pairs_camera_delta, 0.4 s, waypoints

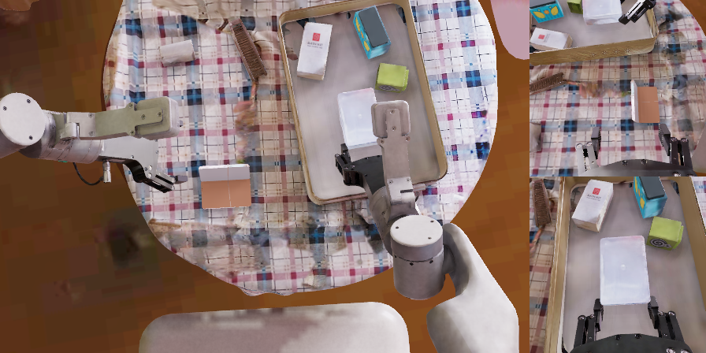R 146 -37 1143, -12 -52 85, 98 -18 3, 53. L -123 -34 1073, 66 7 75, 11 98 -19, 70. Camera 1164, 0 -19 -98

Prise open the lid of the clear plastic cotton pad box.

R: position x=+1 y=-1 z=-18 rotation rx=+0.1 ry=-2.8 rz=-14.4 grip=-15 | L: position x=+0 y=+0 z=+0 rotation rx=+0.1 ry=+0.2 rz=+0.4 grip=-1
